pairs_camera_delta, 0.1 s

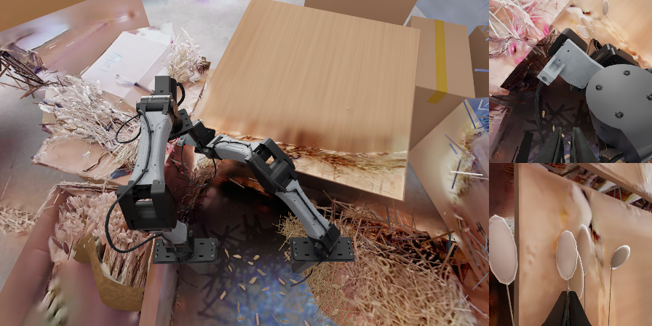R -175 -109 1126, -28 -29 92, 22 -95 -23, 2. L -212 -103 891, -3 12 99, 91 -42 7, 8. Camera 1455, 1 -47 -88

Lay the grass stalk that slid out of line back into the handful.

R: position x=+3 y=-5 z=+7 rotation rx=-1.0 ry=+0.8 rz=+1.3 grip=-2 | L: position x=+0 y=+0 z=+0 rotation rx=+0.1 ry=+0.0 rz=+0.0 grip=+1
